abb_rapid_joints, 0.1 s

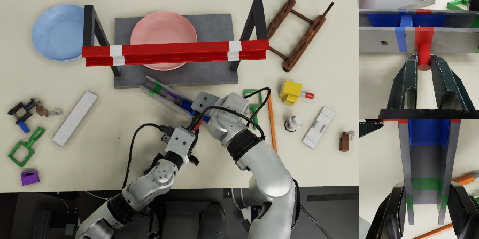R joints -83 -32 70 35 8 69 70, 347 -132 47, 3 1 -100, 86 -51 2, 38. L joints -32 13 -42 -4 -33 31 26, 341 -53 37, 80 -47 -37, -49 -87 3, 13. Camera 136 -21 830, 28 1 -96, 2 -100 0
T_ROB_R: MoveAbsJ [-83.5,-32.2,70.0,34.6,7.6,69.1,70.2], vmax, fine, tool0;
T_ROB_R: g_MoveTo 37.8;
T_ROB_L: MoveAbsJ [-32.1,13.2,-41.6,-4.2,-32.8,30.5,25.5], vmax, fine, tool0;
T_ROB_L: g_MoveTo 13.3;

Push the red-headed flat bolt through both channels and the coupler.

T_ROB_R: MoveAbsJ [-83.5,-32.1,70.0,34.5,7.5,69.1,70.2], vmax, fine, tool0;
T_ROB_R: g_MoveTo 0.0;
T_ROB_L: g_MoveTo 53.5;
